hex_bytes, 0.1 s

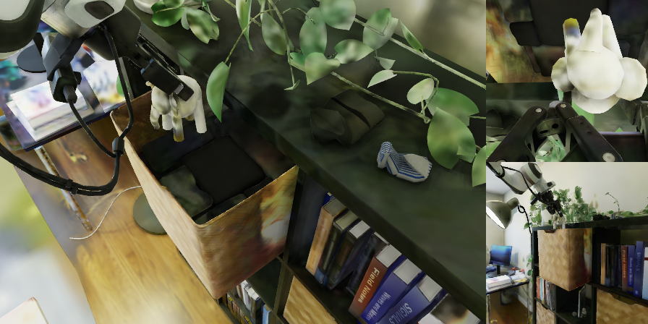R -105 365 479, 54 82 20, -46 10 88, 55. Camera 778, 0 76 65, 100 0 0

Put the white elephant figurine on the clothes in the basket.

86D8048987F97F27F7D41
